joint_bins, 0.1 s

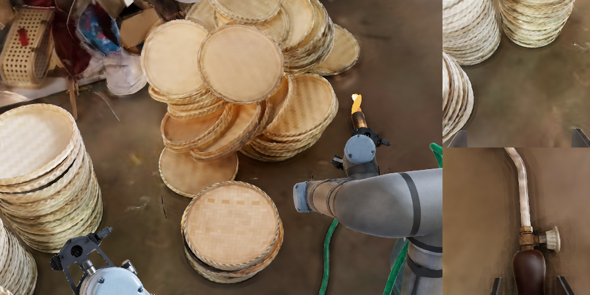R joints -121 -113 -121 -14 77 30, 397 -691 30, 18 -38 -91, -90 -44 0, 50. L joints -76 -53 -111 -76 83 12, 374 146 430, 50 0 -86, 1 -100 0, 88. Camera -93 210 1408, 47 -37 -80, -62 -79 0

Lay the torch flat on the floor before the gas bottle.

128 127 128 129 128 128 147 128 128 128 128 128 128 255
